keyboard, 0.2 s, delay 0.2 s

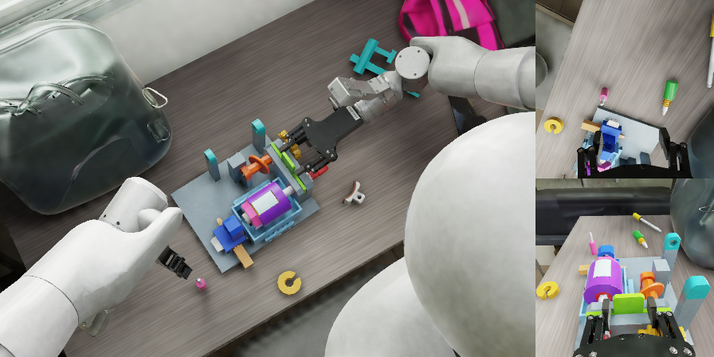R 49 1113 416, -80 27 -54, -56 0 83, 43. L -169 1035 216, 0 100 0, -86 0 50, 68. Camera 1220, 0 95 32, 100 0 0

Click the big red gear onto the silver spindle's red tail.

R> d19 r8 w12 z7
